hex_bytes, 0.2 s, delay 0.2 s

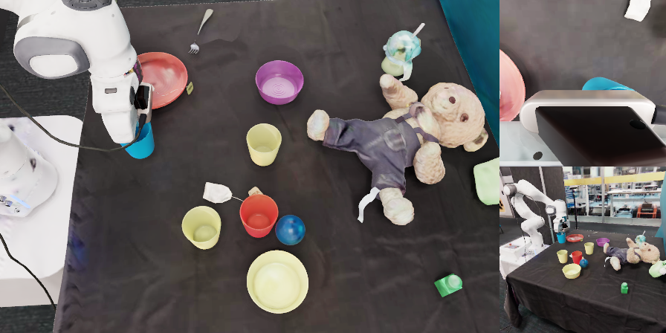R -241 717 480, 2 99 -12, 7 -12 -99, 4. Camera 851, 0 89 45, 100 0 0

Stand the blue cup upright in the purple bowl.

94975D7B1800800800FFF
